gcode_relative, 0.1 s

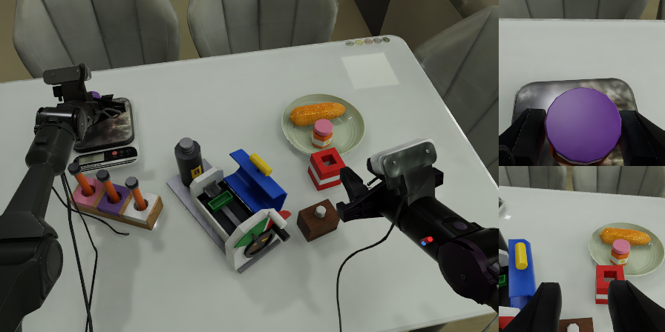R 329 -215 239, 88 21 -44, 23 -97 -1, 30. L 677 238 100, 79 -1 -61, -1 -100 0, 45. Camera 13 7 743, 57 -9 -82, -16 -99 0

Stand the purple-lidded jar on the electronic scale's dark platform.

T1 G91 G1 X0.0 Y0.0 Z0.0 A0.0 B0.0 C0.0 S31.4
T2 G91 G1 X0.0 Y0.1 Z-2.5 A0.0 B0.0 C0.0 S0.0
